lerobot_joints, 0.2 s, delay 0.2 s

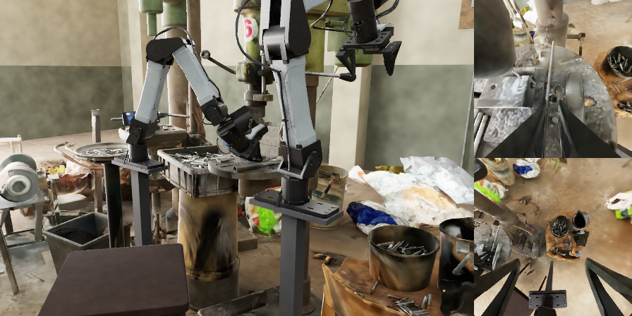R joints -14 76 98 -84 -6 -10, 271 -357 485, 50 -1 -87, -3 -100 0, 98. L joints -65 108 48 2 -43 -42, 267 14 191, 78 -6 -62, -14 -99 -8, 19. Camera -733 -772 486, 73 64 -22, 66 -75 0
{"right_j1.pos": -13.6, "right_j2.pos": 75.7, "right_j3.pos": 98.4, "right_j4.pos": -83.5, "right_j5.pos": -6.0, "right_j6.pos": -10.3, "right_grip.pos": 100, "left_j1.pos": -64.9, "left_j2.pos": 108.3, "left_j3.pos": 48.3, "left_j4.pos": 2.1, "left_j5.pos": -42.9, "left_j6.pos": -41.6, "left_grip.pos": 19}

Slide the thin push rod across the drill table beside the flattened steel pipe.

{"right_j1.pos": -13.6, "right_j2.pos": 75.7, "right_j3.pos": 98.4, "right_j4.pos": -83.5, "right_j5.pos": -6.0, "right_j6.pos": -10.3, "right_grip.pos": 100, "left_j1.pos": -65.7, "left_j2.pos": 107.8, "left_j3.pos": 46.0, "left_j4.pos": 2.7, "left_j5.pos": -44.8, "left_j6.pos": -43.0, "left_grip.pos": 19}
